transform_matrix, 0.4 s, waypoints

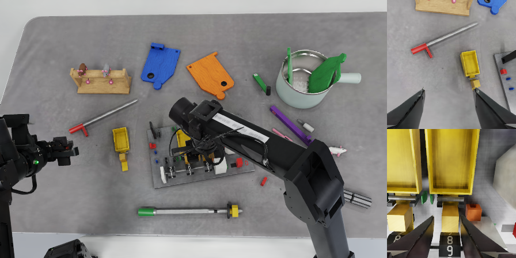R 284 1 51, 2 1 -100, 19 -98 -1, 26. L 251 334 215, 59 -9 -80, 2 -99 13, 47. Camera -1 2 866, 41 4 -91, 2 -100 -3
right matrix: 0.981 0.194 0.016 0.284 0.194 -0.981 0.010 0.001 0.018 -0.007 -1.000 0.051; gripper: 0.026
left matrix: 0.804 0.018 0.595 0.251 0.091 -0.992 -0.092 0.334 0.588 0.128 -0.798 0.215; gripper: 0.047

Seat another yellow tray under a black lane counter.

right matrix: 0.981 0.194 0.017 0.286 0.194 -0.981 0.003 -0.001 0.018 0.000 -1.000 0.065
left matrix: 0.856 0.053 0.514 0.256 0.105 -0.992 -0.072 0.319 0.506 0.115 -0.855 0.190; gripper: 0.046
